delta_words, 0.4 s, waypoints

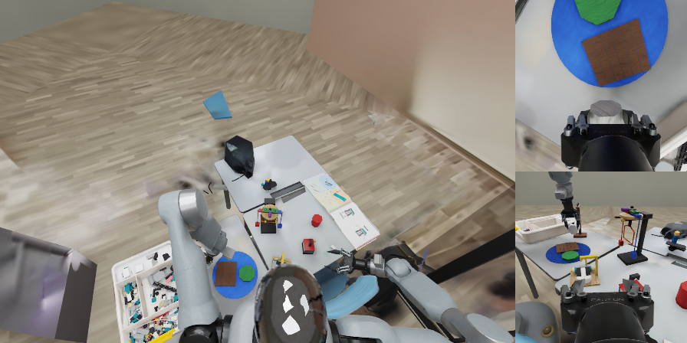R 345 1131 395, -85 43 32, 35 -1 94, 73. L -227 1210 427, -23 97 12, -35 3 -93, 57. Camera 1292, 1 77 64, 100 -1 0

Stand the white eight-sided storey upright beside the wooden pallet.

R right 0 tipaway 0 open 1 L right 67 up 14 away 98 tipaway 3 cw 23 tipright 13 close 41
